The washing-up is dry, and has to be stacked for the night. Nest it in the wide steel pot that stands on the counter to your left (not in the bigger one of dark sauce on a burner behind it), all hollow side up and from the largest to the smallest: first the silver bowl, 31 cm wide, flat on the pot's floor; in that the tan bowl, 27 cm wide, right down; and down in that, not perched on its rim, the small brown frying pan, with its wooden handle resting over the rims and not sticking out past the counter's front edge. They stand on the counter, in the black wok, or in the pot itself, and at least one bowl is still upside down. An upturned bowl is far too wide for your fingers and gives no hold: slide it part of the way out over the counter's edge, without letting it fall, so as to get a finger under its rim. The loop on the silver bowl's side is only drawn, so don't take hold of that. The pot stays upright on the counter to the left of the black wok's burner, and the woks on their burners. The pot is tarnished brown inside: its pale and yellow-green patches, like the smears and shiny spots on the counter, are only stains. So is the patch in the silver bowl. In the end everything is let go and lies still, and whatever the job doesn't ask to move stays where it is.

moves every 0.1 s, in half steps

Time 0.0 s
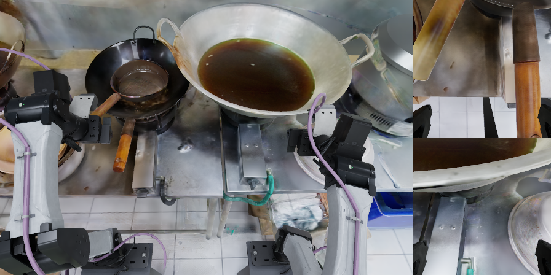C556 R576640350498557582600500502090 L424643347500591542600499502090

L485498489496506506460
L469494478491510509460
L444494464485518517473
L431494455479526521493
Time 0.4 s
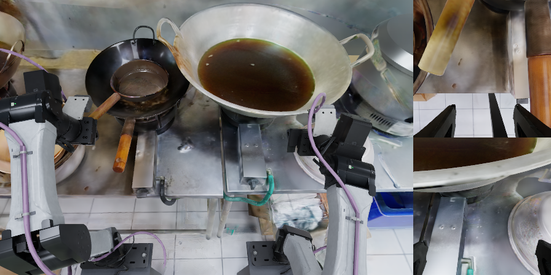C556 R576640350498557582600500502090 L418643344497592539600503499046

L449496460481526517500
L447506462477530516500
L440514464475532516500
L444514472477528514500
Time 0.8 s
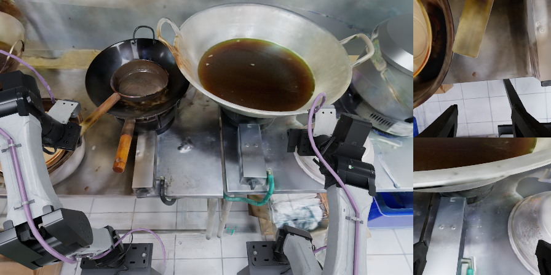C556 R576640350498557582600500502090 L409643341494595532599510490045

L441522480477530514500
L439526488479534515500
L438526494481532513500
L432530503483532511500
